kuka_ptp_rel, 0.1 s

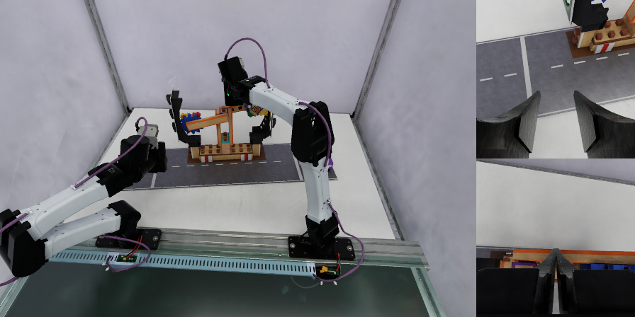R joints 41 110 107 -29 28 16, 451 -8 255, 87 13 -47, 16 -99 2, 0. L joints -35 26 21 -18 -29 -11, 230 239 151, 94 -6 -34, -7 -100 0, 43. Camera -459 -83 819, 72 5 -69, 6 -100 -1

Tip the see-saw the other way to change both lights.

R: PTP_REL {A1 -0.35, A2 -0.41, A3 -1.29, A4 0.88, A5 -0.39, A6 -0.20}
L: GRIP(42.0)
